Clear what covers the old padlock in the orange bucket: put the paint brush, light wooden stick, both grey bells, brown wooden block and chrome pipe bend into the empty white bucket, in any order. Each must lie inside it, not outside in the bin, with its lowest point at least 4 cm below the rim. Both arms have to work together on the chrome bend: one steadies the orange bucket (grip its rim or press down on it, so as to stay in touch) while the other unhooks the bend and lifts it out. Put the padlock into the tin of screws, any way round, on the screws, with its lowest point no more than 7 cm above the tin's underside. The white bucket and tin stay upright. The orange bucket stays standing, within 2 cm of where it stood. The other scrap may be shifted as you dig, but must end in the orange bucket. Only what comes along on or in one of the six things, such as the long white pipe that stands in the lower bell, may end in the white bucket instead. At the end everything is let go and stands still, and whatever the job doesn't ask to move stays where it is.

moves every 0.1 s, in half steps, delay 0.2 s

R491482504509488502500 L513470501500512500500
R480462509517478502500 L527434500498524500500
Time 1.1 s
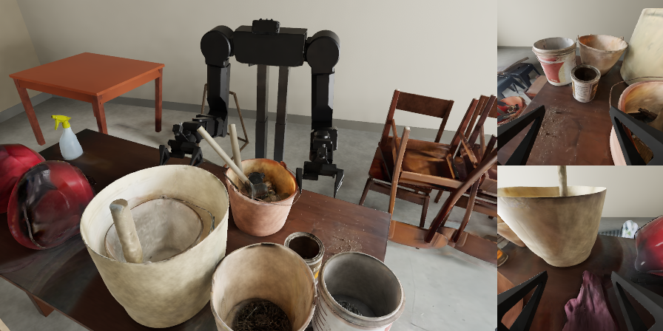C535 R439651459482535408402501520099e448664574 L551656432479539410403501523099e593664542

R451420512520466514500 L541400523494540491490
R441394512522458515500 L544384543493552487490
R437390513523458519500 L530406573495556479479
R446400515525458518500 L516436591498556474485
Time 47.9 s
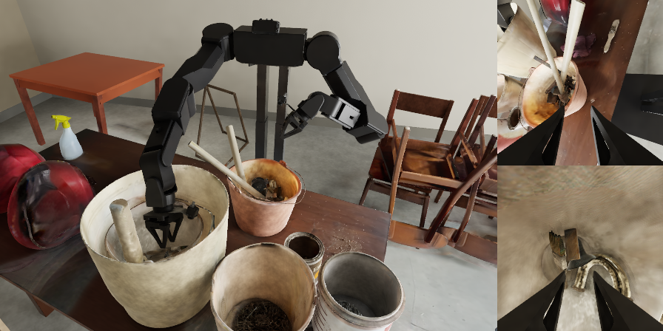C535 R443671397508590457466461414043e444590482 L527639492432568473504540592040e627642522

R496494499
R499494496
R501496498
hold
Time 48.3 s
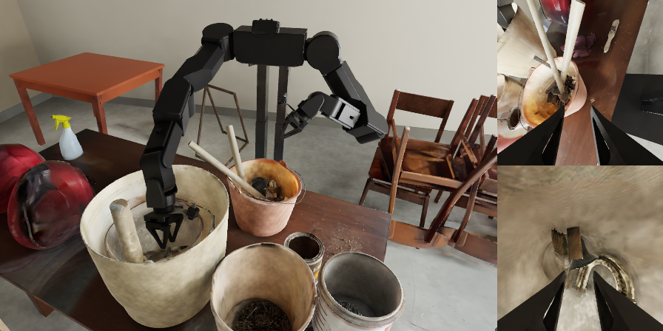C535 R442672397506590457468461414043e444590482 L527639492432568473504540592040e627642522

hold
hold
hold
hold
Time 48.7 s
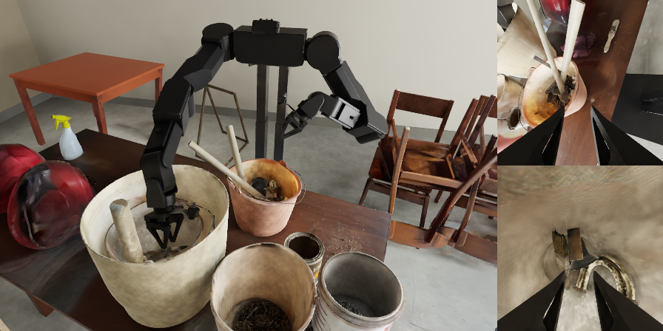C535 R442672397507590457467461414043e444590482 L527639492432568473504540592040e627642522

hold
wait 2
R501470498
R501440496
R508392492
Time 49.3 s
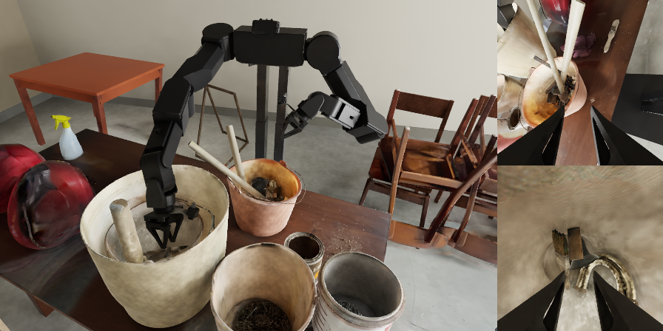C535 R441671398505591459467462413043e440587483 L527639492432568473504540592040e627642522

R520360491
R541358506495494497500
R550366520496494499500
R560374533498492499500
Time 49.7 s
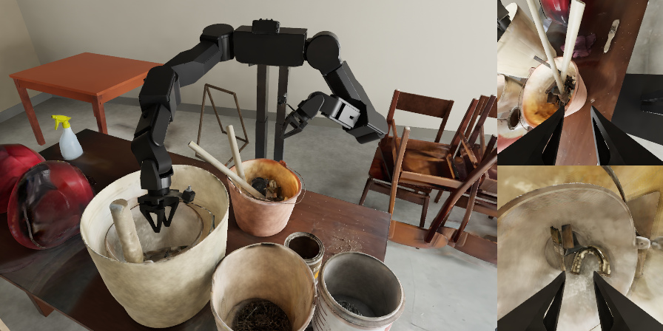C535 R441651399503591458465462414043e429579487 L527639492432568473504540592040e627642522

R561374537498494499500e450472533
R570384549503498505500e465478525
R583398562510502506500
R594426573516500517494
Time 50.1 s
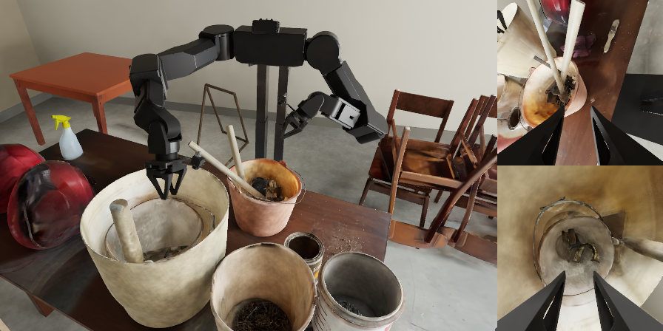C535 R451627410499593464463466414043e419571493 L527639492432568473504540592040e627642522

R599448583524504521494
R606472587528506522492
R617490589529504526500e585392469
R614506587528502528493e609376467
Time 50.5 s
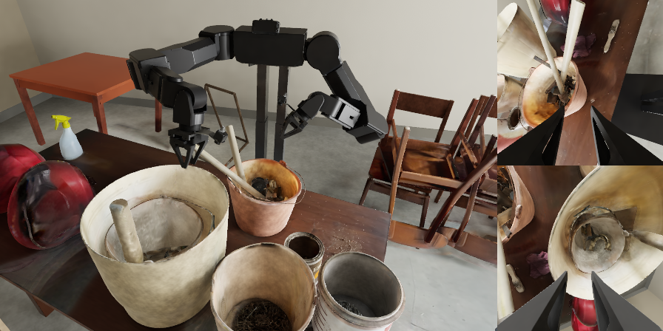C535 R467619427486598485455481413034e424561492 L527639492432568473504540592040e627642522

R596512579523504534500
R599546568512510516495
R598574556502508508500e587496470
R589598536486506493500e563520472
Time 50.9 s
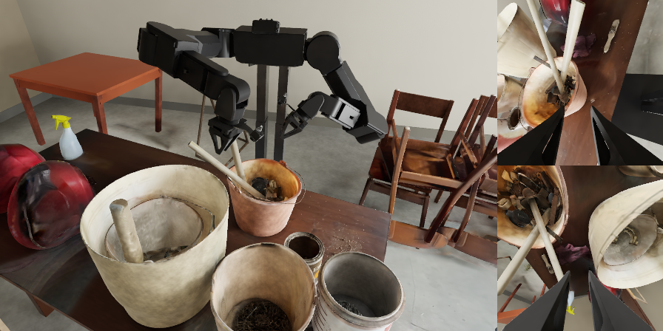C535 R484621439472596499449484415027e438550487 L527639492432568473504540592040e627642522

R573610513470504489500
R556604511476502485500
R543602516485500489500
R536576512492498494500
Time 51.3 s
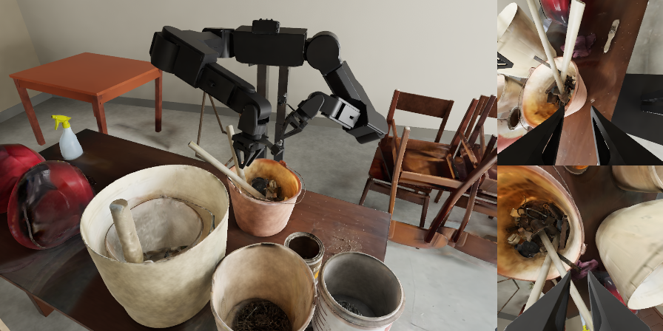C535 R497643440481597482440474424026e447556482 L527639492432568473504540592040e627642522

R526558512
R516544504
R513540501e505546495
R510526498e501536496
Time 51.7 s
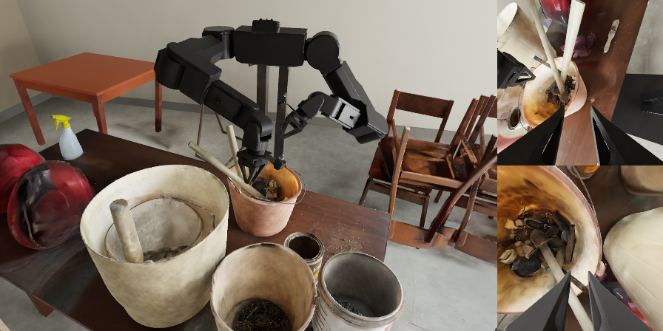C535 R500652443483597481440475424026e448565481 L527639492432568473504540592040e627642522

R512514499
R508496490
R507494488
R507494488
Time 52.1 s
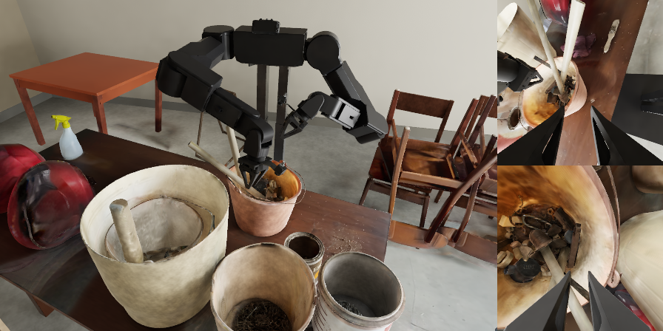C535 R500657444482597481442475423026e448569480 L527639492432568473504540592040e627642522

R506496490
R507498496
R506498499
R506498500
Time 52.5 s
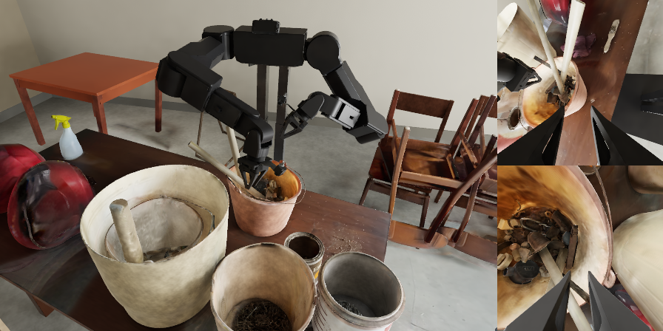C535 R500656442483597481441474424026e449569480 L527639492432568473504540592040e627642522

hold
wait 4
R496526499500508498500
R494550500501514496500
R491570506503516495500
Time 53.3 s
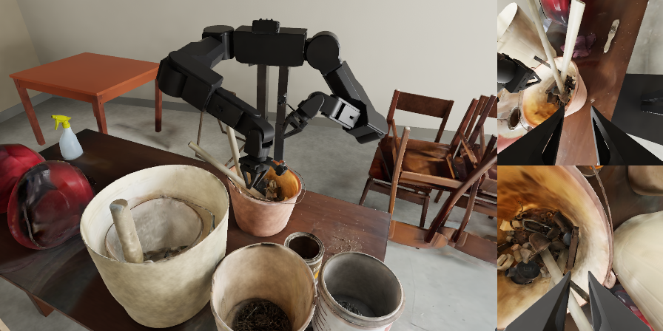C535 R501658441483597480438474426026e449572480 L527639492432568473504540592040e627642522

R490576509503516497500e492574502
R493560506504508499500e495564503
R498552507505506497500
R491534498
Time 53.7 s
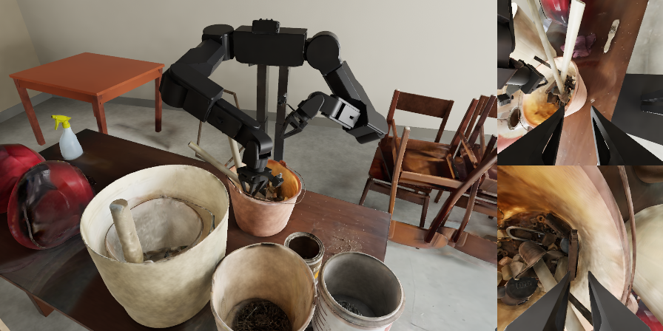C535 R500670442484597483432476431026e449580480 L527639492432568473504540592040e627642522

R493530498
R497534503
R500538506e499538504
R500536506e498540507
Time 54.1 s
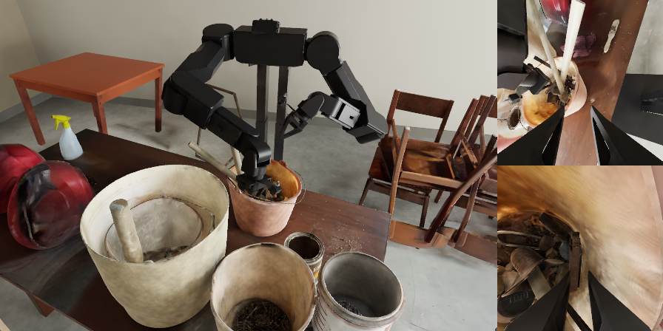C535 R499674441485597482431477432026e449585480 L527639492432568473504540592040e627642522

R499538511
R499532511
R499530511
R499530511
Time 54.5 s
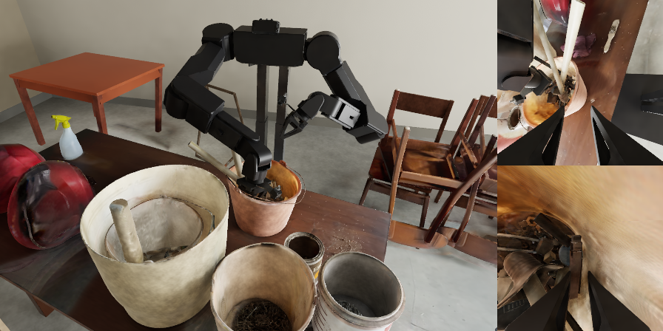C535 R499676441483597483431476432026e449588480 L527639492432568473504540592040e627642522

R499528511
R499530511
R499528511
R499530511
R499528511
R500518506
R499508504500500500500
R499502504
R500498506
R502498510505500495500
R503500514508502492500
R499502511505502495500
R494504508
R490506509
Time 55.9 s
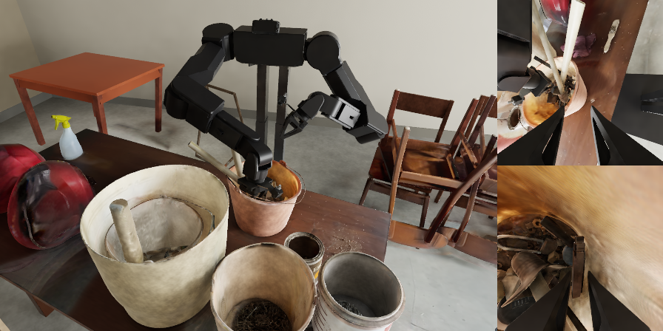C535 R501675441486598484430479432026e449589481 L527639492432568473504540592040e627642522

R489506507
R490506509
R489506507
R492506508
R496506507
R502504508
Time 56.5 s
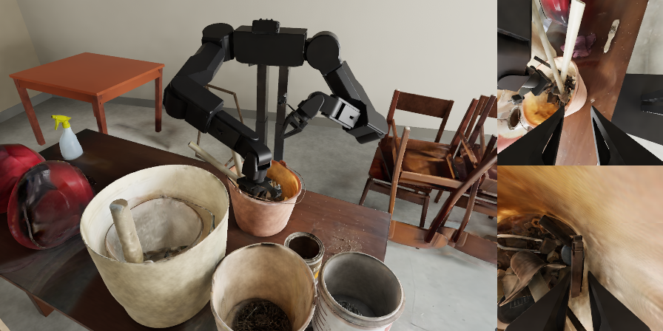C535 R500675441485598484430479432026e448589481 L527639492432568473504540592040e627642522

R501504506
R500500502
hold
hold
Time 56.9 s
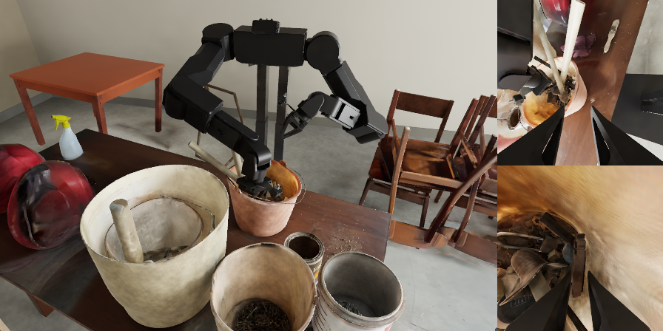C535 R500675442486598485430479432026e448589481 L527639492432568473504540592040e627642522

R498508500
R500518500
R498524500
R497524497
R496516493
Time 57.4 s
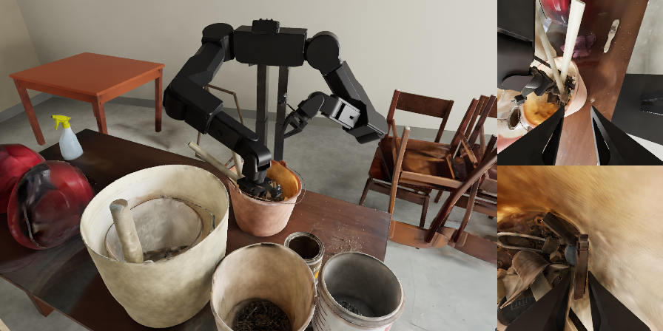C535 R501677443487598486430481431026e448590481 L527639492432568473504540592040e627642522

R496514493
R494514493
R494516493
R494514493
R494514493
R494514493
R494514493
R492510494
R492504494
R494504493
R496504493
R496504493
R494504493
R494504493
R494504493
R494504493
R496504493
R494504493
R494504493
R496502493498502500511
R494502493499502502511
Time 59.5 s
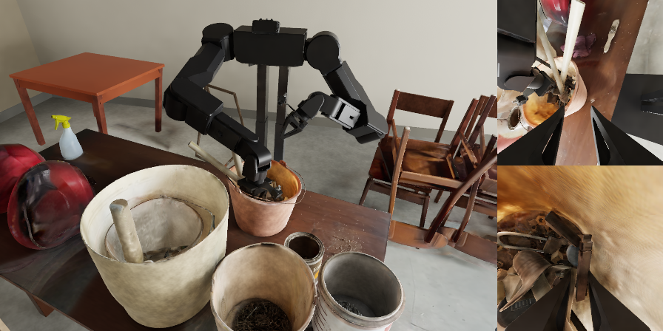C535 R501677443488598486431481431027e448590481 L527639492432568473504540592040e627642522

R494502493500502502507
R495504495
R496502493
hold
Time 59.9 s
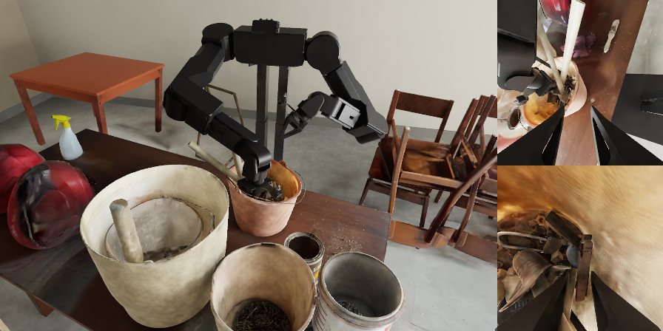C535 R501678443487598485430481431035e448590481 L527639492432568473504540592040e627642522

hold
hold
hold
hold
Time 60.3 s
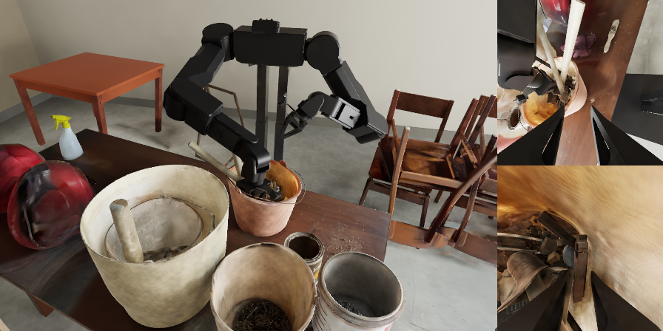C535 R500678442486598486430480432035e448591481 L527639492432568473504540592040e627642522

R500504500
R500508500
R500510500500500500496
R502508500
R504502499
R506500499
R506498499498500499469
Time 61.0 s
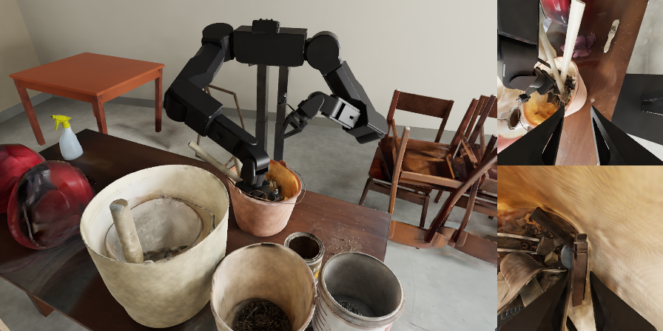C535 R499680442486598486429480432032e448592481 L527639492432568473504540592040e627642522

R506498499498500499469
R504498499500498500483
R504498499500498500483
R501498498498500500483
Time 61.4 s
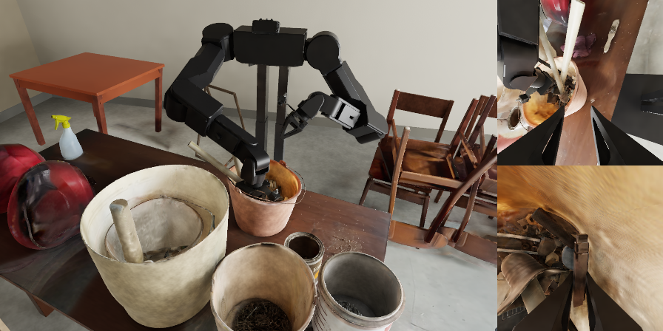C535 R499680442486598486429481432018e448591481 L527639492432568473504540592040e627642522

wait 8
R510486500500490500490
R516474498500482500490
R518464498498474499490
R515456492491472498490
R514448488488470495490
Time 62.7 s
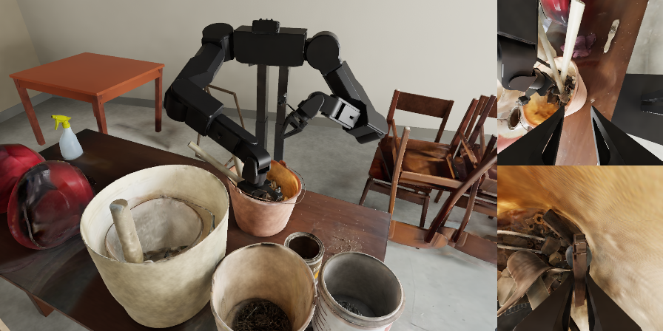C535 R502677442489598484438480424017e448589481 L527639492432568473504540592040e627642522

R513452495490468494490
R503456497490470494490
R499456494488472495490e467474508
R501444496486468495490e463468509
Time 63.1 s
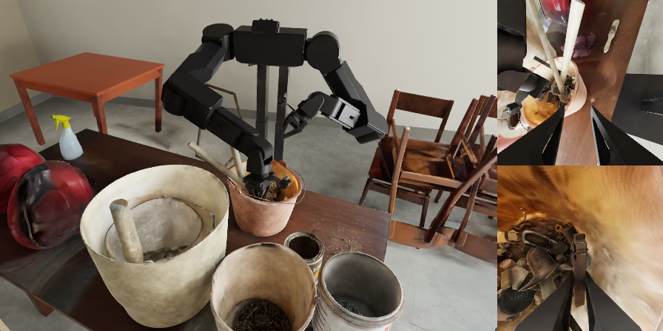C535 R507670440497597476454477414017e447584481 L527639492432568473504540592040e627642522

R508436500487466491490
R497396505486474493490
R481372515485486498490
R472358530485496499490
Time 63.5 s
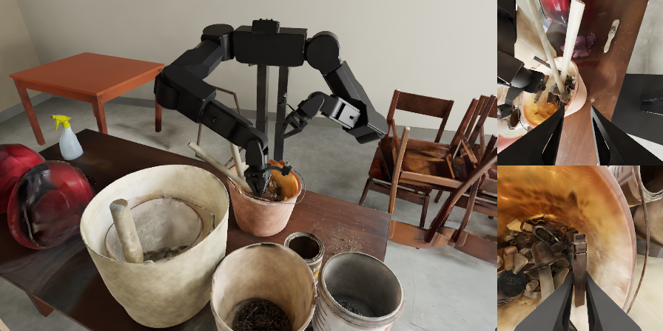C535 R507657441506594467473469409017e439575483 L527639492432568473504540592040e627642522

R473358542488502501490e434434535
R463362534492502502490e432438542
R451368520491504498490
R420384478490506500490
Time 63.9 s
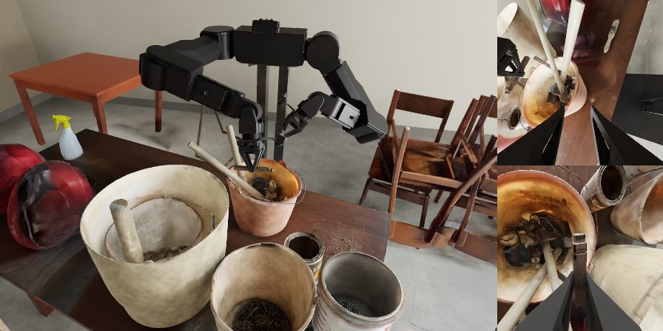C535 R501635445503592461473463411017e430563488 L527639492432568473504540592040e627642522

R407402457492506500490
R392434430496510501490
R384450407496514499490
R379464394496516499490
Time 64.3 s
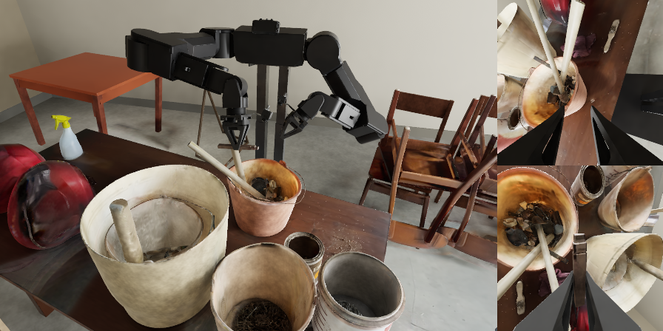C535 R484619438502591458474460412017e420554496 L527639492432568473504540592040e627642522

R377472394498516499490
R377486393498516499490
R375500393496516501490e504522491
R385530401498518500490e515540478
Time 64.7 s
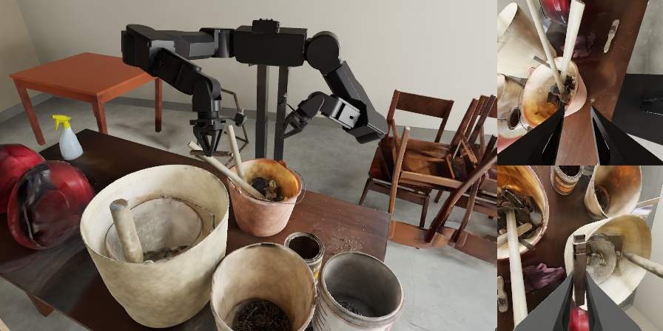C535 R468616422502591458471461413017e418554497 L527639492432568473504540592040e627642522

R409560409500514494490
R435594430503510497490
R442608442501512498490
R454626462503510497490
